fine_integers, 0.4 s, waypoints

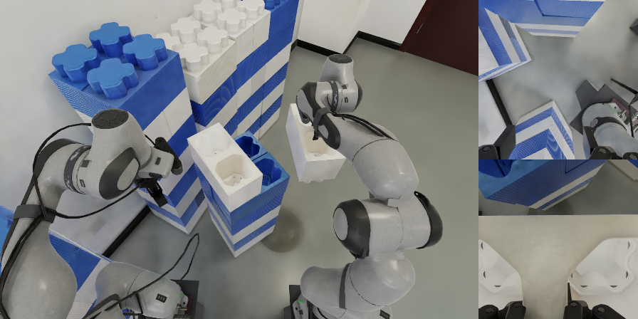R 591 -283 928, -2 -1 -100, 99 13 -2, 28. L 250 265 1027, -1 0 -100, -78 -62 0, 70. Camera -87 -13 1752, 55 3 -83, 4 -100 -1
59128,-28309,92797,-20684,-23534,272,2828,24977,26464,102704,28289,-13662,-99,7006

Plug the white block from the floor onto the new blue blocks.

57337,-14512,102755,-15877,-27068,-79,44,24977,26464,102704,28289,-13662,-99,6997
